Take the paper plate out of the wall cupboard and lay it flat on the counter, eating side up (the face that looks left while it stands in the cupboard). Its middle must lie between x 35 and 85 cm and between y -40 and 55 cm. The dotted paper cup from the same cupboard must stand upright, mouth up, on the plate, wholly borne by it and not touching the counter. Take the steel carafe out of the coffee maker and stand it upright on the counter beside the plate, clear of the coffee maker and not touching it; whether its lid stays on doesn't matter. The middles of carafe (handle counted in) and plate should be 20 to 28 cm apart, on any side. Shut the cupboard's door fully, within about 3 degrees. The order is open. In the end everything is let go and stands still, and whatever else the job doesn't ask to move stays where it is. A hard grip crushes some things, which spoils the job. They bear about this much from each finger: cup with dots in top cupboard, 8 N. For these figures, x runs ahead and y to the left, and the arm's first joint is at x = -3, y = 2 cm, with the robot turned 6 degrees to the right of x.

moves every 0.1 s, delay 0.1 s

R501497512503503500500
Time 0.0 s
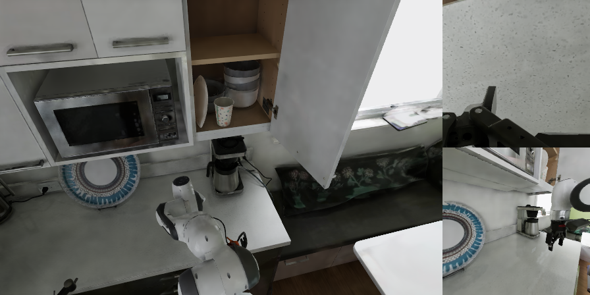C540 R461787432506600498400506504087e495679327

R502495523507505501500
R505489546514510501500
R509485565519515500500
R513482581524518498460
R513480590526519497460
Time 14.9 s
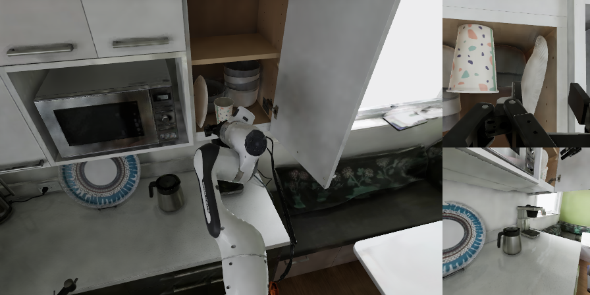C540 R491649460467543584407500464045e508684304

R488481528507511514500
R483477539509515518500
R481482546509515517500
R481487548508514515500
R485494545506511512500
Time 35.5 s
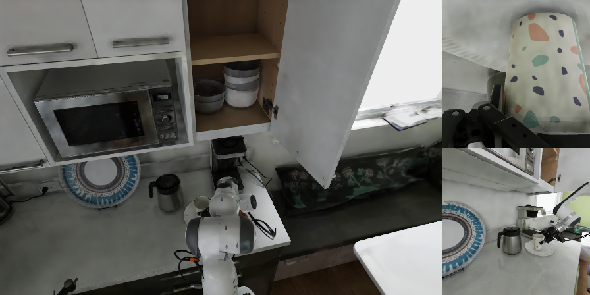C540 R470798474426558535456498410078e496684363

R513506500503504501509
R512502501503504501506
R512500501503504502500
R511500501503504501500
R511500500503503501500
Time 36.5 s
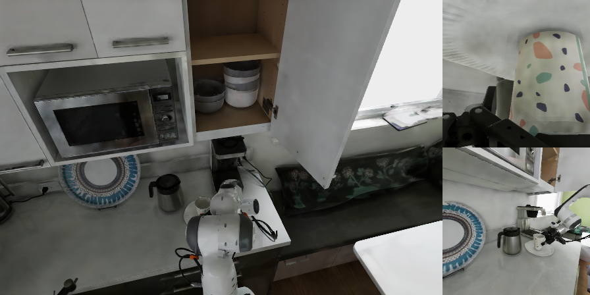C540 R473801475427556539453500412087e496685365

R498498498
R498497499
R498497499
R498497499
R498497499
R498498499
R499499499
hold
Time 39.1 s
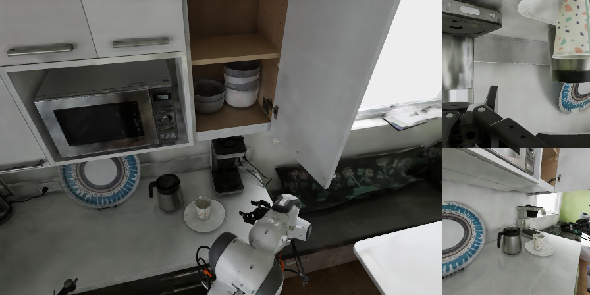C540 R529770456433534566429498429078e513680334

R570443477505513508460
R571442478504512505460
R571442479503512503460
R571443478501512502460
R572443477500512501467
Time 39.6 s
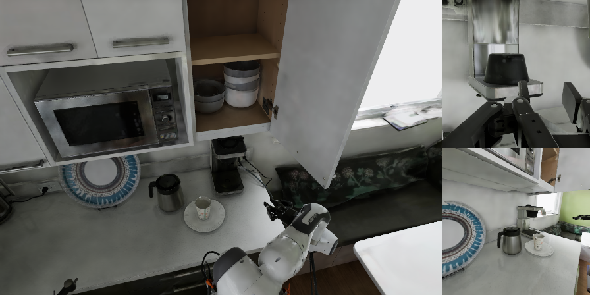C540 R555748448445521581417498444028e514681321

R572444475499513500477
R572445475499513500487
R572446474498514500500
R573448474497515499500
R573449474496515499500
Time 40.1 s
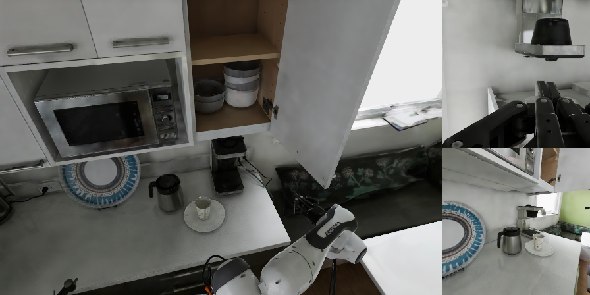C540 R580726439460517590408499460000e512682313

R574450475495516499500
R573447477495516499500
R571444479495516499500
R563438485495515499500
R557433491495514499500
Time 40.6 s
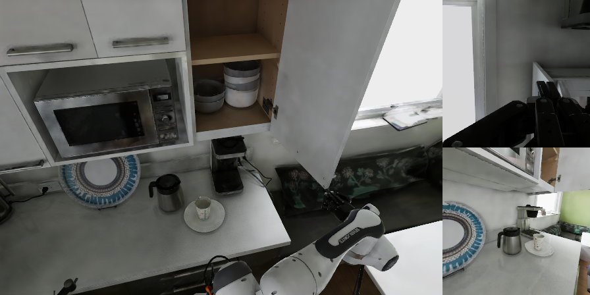C540 R605704428479514597402499479000e512683312

R541427502496511499500
R528422510497509499500
R512427519498506499500
R499431526499503499500
R494448527
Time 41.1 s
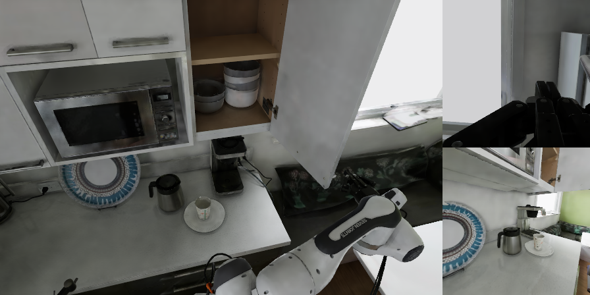C540 R614674425489510599401500489000e512682313

R493462525498501500500
R499480520497502500500
R503491515497502500500
R506498512497502500500
R506500511497502500500
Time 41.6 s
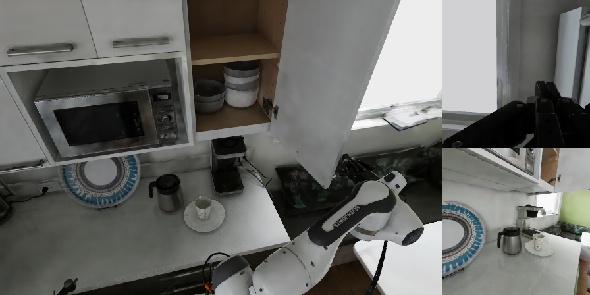C540 R610662429488508599401500488000e512682315

R506500510497502500500
R506500510497502500500
R506500510497502500500
R504500508497501500500
R503500504
R502500501
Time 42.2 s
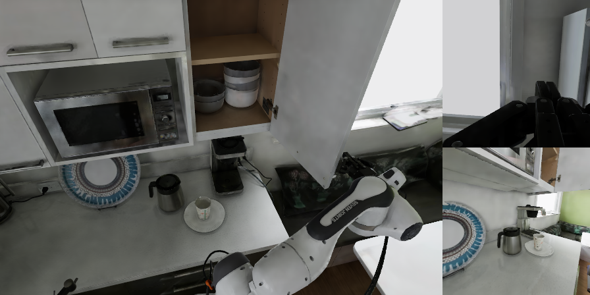C540 R612662432490511599401500490000e512681318

R501501498
R500501496
R499501496
R498501497
R497501498
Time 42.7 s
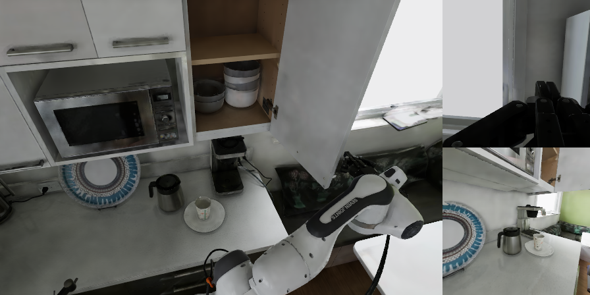C540 R613662433491512599400500491000e513681319

R496501499
R496500499
R496500499
R497499498
R498499498
hold
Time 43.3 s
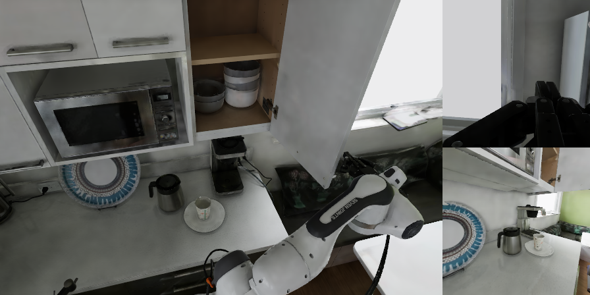C540 R612662432490512599400500490000e513681319

hold
hold
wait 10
R490500495499500499500
R480501491498499499500
R462500483496495499500
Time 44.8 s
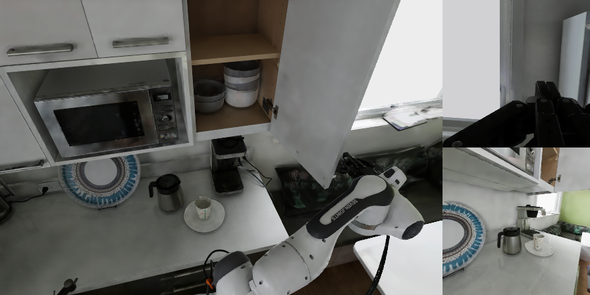C540 R611662432489513599401500489000e512681317

R450498477494492499500
R437498472492487498500
R425498470491482498500
R419499473490480497500
R417500477489479497500
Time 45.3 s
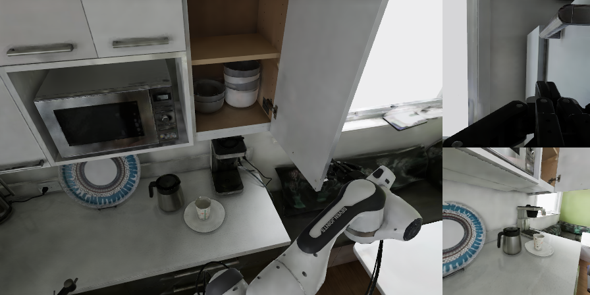C540 R592663423475523594403501474000e508684307

R417501483488479496500
R417501488488479495500
R419501495489481494500
R420500500489482493500
R417499505489484493500
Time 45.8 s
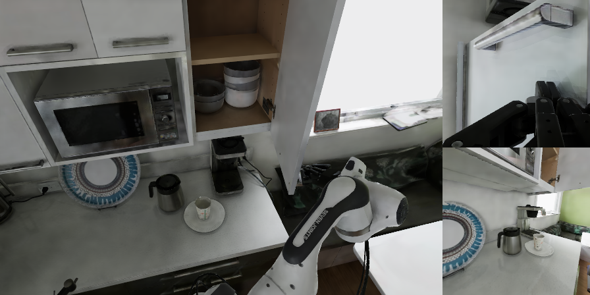C540 R565663417454536581413500451000e505686300

R417499509490485493500
R419499516491488493500
R420500520491490493500
R422501526492491493500
R424502530493492494500
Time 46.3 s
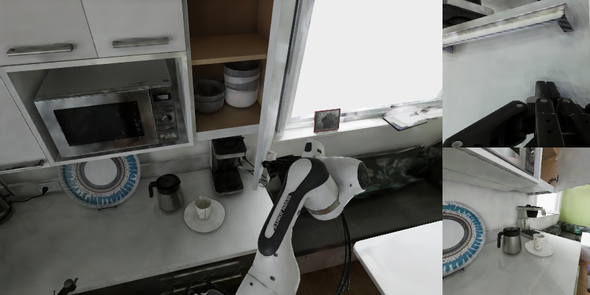C540 R532663421444552565425501434000e502686299

R428502538494494495500
R432502544495496496500
R437501553497498497500
R440502559498500498500
R445501565
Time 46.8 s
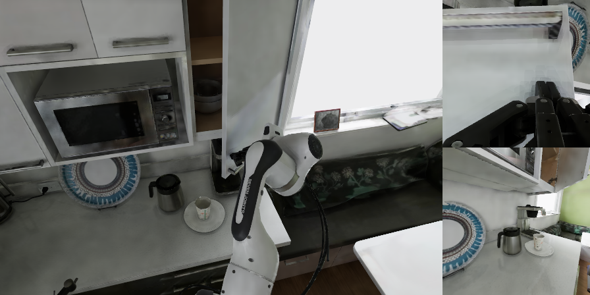C540 R505663433442560556431500428000e501684303

R448501569500503501500
R452499574502504503500
R455497578504506505500
R462495576505506506500
R467495572505506507500
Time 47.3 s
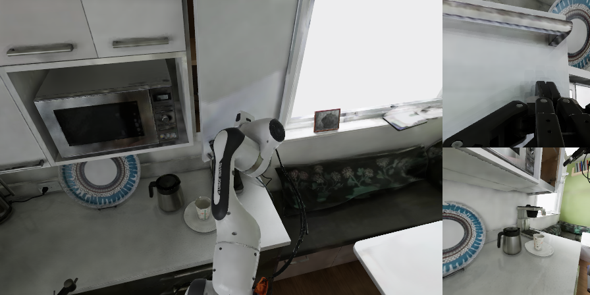C540 R486665454445559559428502430000e500681312

R476495561504506507500
R482494552504505507500
R487493544503505506500
R490493539503504506500
R493494530502503505500
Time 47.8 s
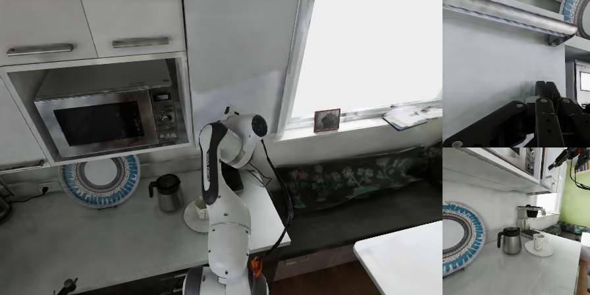C540 R478665471446554565424502435000e499679320

R495495523502502504500
R497495518501501504500
R498495515501501504500
R498496514501501504500
R498497514501501504500
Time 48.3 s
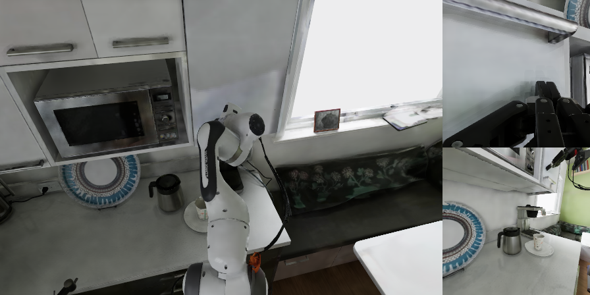C540 R477664475446553566423502436000e499679323

R499498513
R500499510
R501499506
R502499502
hold
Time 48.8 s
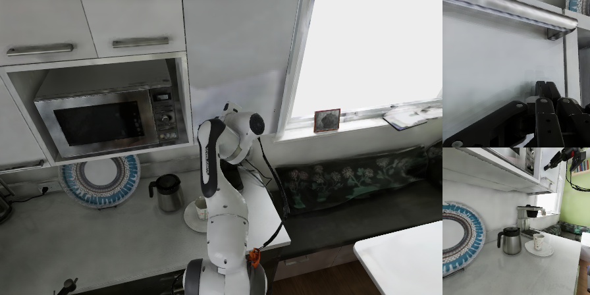C540 R476664478445550567423500436000e499679325

hold
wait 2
R506501492
R512501485
R521501474500500499540
R526501463500499499540
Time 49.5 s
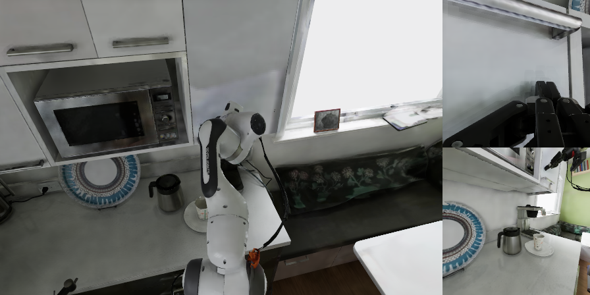C540 R478663478446550568422500438002e498679325

R529503453499498499540
R531506448499497499540
R526508452499497499540
R521510458499497499540
R511512469499498499540
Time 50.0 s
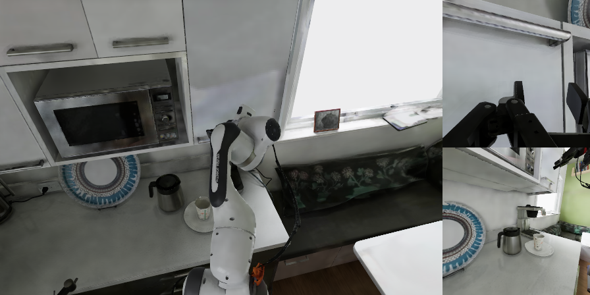C540 R489660467447550568421500438046e499680318

R505512478499498499536
R501513484499498499527
R501512487499497499517
R501511488499497499508
R501510488
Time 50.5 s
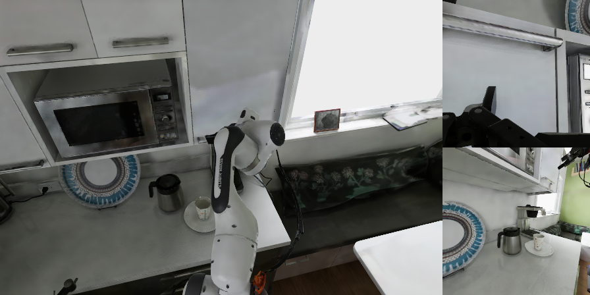C540 R491661463446550568421500438087e499681314

R501508489
R501505491
R499502494
R499501498
hold
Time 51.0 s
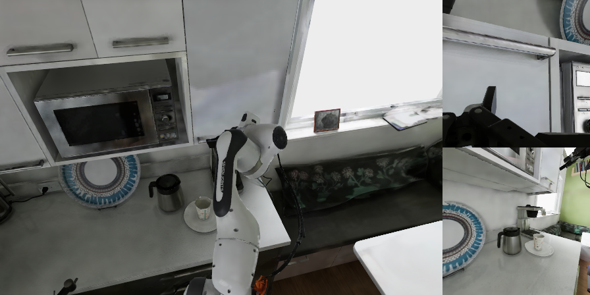C540 R491663460445550567423500436087e499681311

R500500502
R501500503
R501500503
R501500503
R501499503
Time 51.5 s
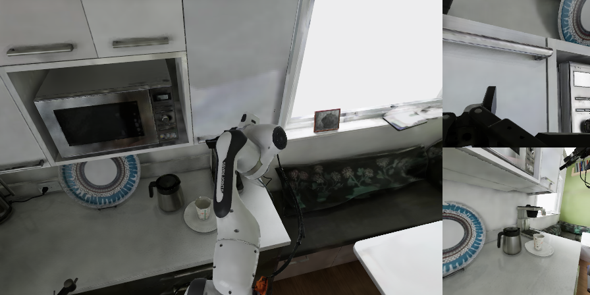C540 R491663460445551566423500436087e500682311

R501499503
R501499503
R501499502
R501498502
R501498502
R500498502
R500498501
R500498501
hold
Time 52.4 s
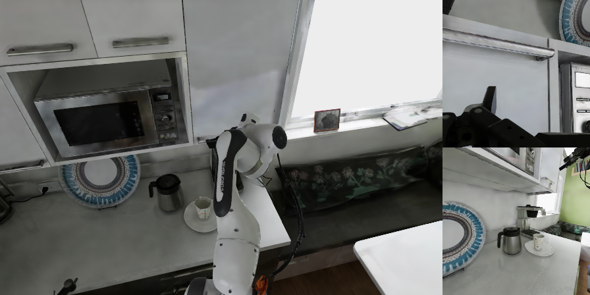C540 R491664460445551566423500436087e500681311

hold
hold
hold
hold
hold
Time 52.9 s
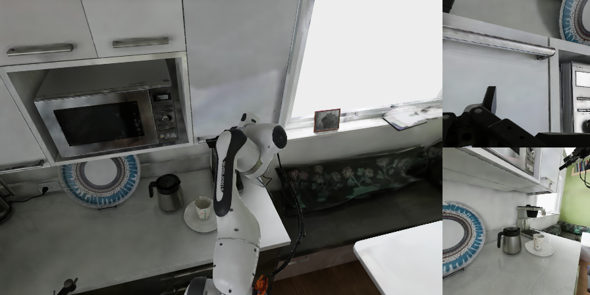C540 R491663460445551566423500436087e500681312

hold
hold
hold
hold
hold
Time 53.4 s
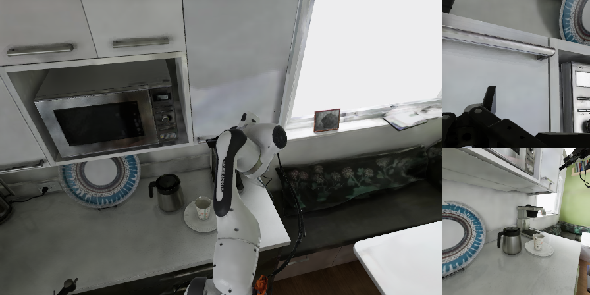C540 R491663460445551566423500436087e500681312

done
